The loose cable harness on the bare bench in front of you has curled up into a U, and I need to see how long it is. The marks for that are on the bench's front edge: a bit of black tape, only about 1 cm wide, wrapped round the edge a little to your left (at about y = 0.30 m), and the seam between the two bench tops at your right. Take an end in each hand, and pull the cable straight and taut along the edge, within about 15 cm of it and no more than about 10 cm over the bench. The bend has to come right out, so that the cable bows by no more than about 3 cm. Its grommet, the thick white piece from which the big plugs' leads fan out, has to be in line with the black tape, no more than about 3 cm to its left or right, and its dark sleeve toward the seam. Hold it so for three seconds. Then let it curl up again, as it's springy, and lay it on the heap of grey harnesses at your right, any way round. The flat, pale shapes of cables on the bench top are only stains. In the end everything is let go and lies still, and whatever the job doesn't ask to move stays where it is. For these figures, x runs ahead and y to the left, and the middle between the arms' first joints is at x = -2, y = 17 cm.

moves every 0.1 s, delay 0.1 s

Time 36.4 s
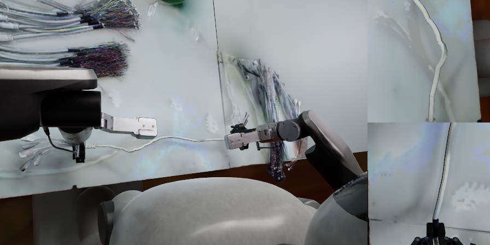C558 R643662269495600499477500597007e681562206 L520661256520597484504483401014e437572246

R503501491 L492501496499492500490
R503500495 L494501497499495500490e496494495
R502499499 L496501498e499493501
L497501503
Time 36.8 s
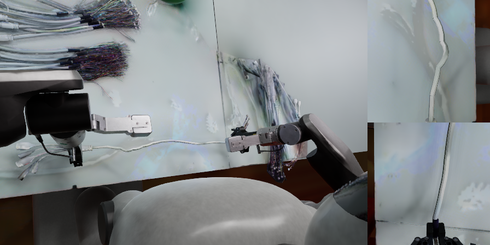C558 R643662266494600498478501598007e681560205 L518661254522596485512482402014e434572241

L498501501
L498501501
L498501501
L498501501
hold
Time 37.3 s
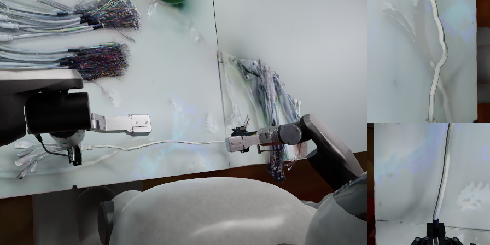C558 R643662266494600498478500598007e681560205 L518661254522596485512482402014e434571242

hold
hold
hold
hold
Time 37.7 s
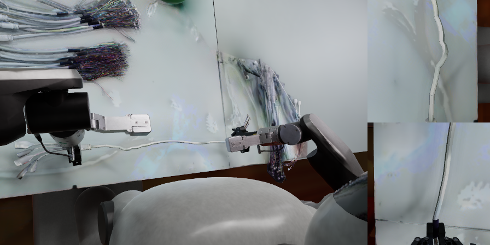C558 R643662266494600499478500598007e681560205 L517661254522596485512482402014e434571242

hold
hold
hold
hold
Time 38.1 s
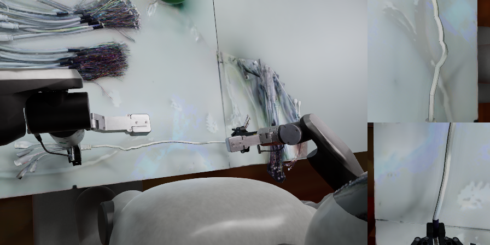C558 R643662266495600499478500598007e681560205 L517661254521596485512482402014e434571242

hold
hold
hold
hold
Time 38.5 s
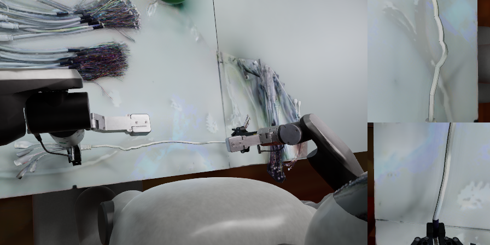C558 R643662266495600499478500598007e681560205 L517661254521596485512482402014e434571242

hold
hold
hold
hold
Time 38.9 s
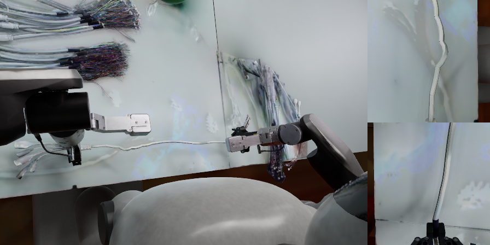C558 R643662266495600499478500598007e681560205 L517661254521596485512482402014e434571242

hold
hold
hold
hold
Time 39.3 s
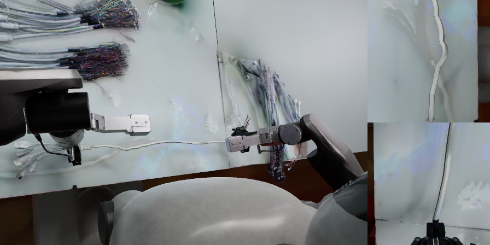C558 R643662266495600499478500598007e681560205 L517661254521596485512482402014e434571242

hold
hold
hold
hold
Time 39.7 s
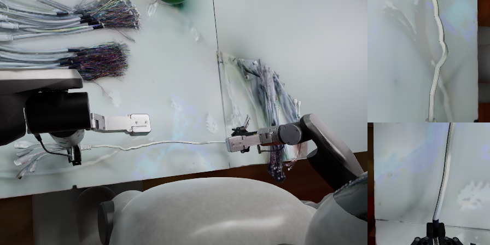C558 R643662266495600499478500598007e681560205 L517661254521596485512482402014e434571242

hold
hold
hold
hold
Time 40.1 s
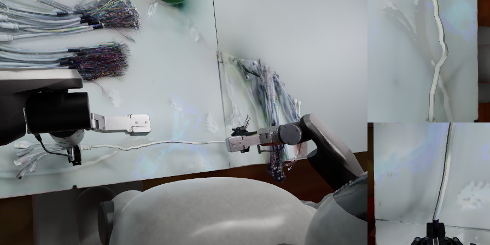C558 R643662266495600499478500598007e681560205 L517661254521596485512482402014e434571242

hold
hold
hold
hold
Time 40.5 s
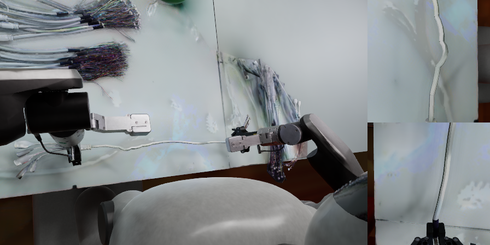C558 R643662266495600499478500598007e681560205 L517661254521596485512482402014e435571243

hold
R501501505 L510500503501508501490
R503501509 L521500506502515501490
R502500512500498500494 L527499508502519500490
R500500512 L527500508502519500490
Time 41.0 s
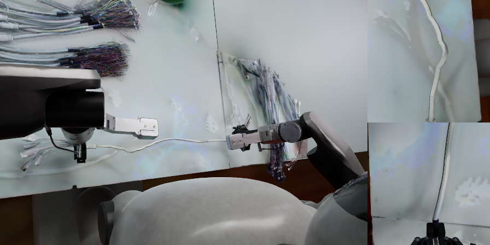C558 R645662269496600498478501598007e682561207 L523662257517597483496483401014e441570252

R499500512500497501494 L527500510503519500490
R499501512 L527500509502519500490e539481536
R498501512500498501494 L526500509502519500490e540479533
R498501512501497501494 L525500511503520500490
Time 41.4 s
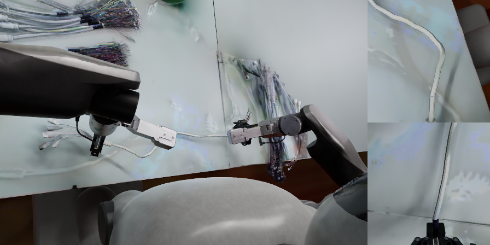C558 R647663273496600498476501597007e682561211 L531662260512598482474486405014e453565265

R498501512501497501494 L525500510502519500490
R499501512e501497515 L525501510502519500490
R498501512500497501494e501497516 L524501510503519499490
R499504508499497500494 L524501510502519499490
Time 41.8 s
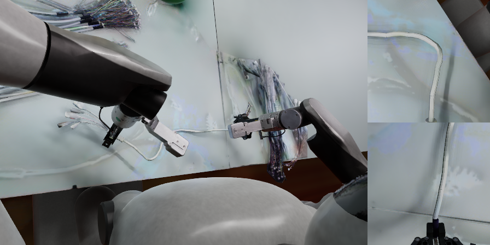C558 R648663279496600500473499596007e682561216 L541663266506598484446490416014e469559275

R498504509499497501494 L523501510502519499490
R498503511 L523502511502519499490
R498503511500498501494 L521502511502519499490
R498503512500497501494 L521503513502519499490
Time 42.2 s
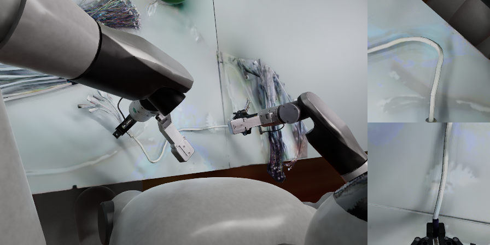C558 R649664283497600499471500596007e682561221 L549664271503599485428492431014e480557278

R498504512500497501494 L520503513501519499490
R498504512 L520504513501518499490e519509502
R498505511500498501494 L519505514502518499490e516512502
R498506511500497501494 L521506511500518497490
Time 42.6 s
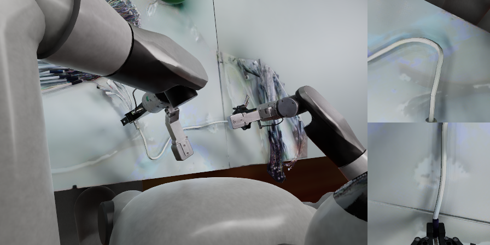C558 R650666288497600499468500595007e682562226 L556666280499599489411494455014e491557280

R498508510500497501494 L521506511500519498490
R498508509499497501494 L520507512501518499490
R498508508 L520507509501517498490e516514499
R497507507 L516506507500514498490e510516499
